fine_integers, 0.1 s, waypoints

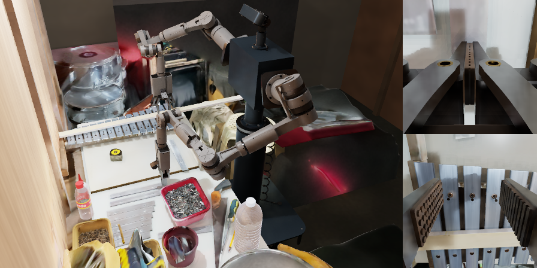R 328 -250 162, -1 -1 -100, 100 -1 -1, 49. L 430 104 20, 1 -1 -100, -1 -100 1, 0. Camera 693 1300 1103, -28 -78 -56, -94 34 0
32806,-24998,16246,22276,22127,-191,4899,43022,10385,2024,31319,-196,175,0

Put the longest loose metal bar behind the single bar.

32733,-24695,16187,22331,22103,-107,5013,42250,10461,1951,31413,-346,-2,0
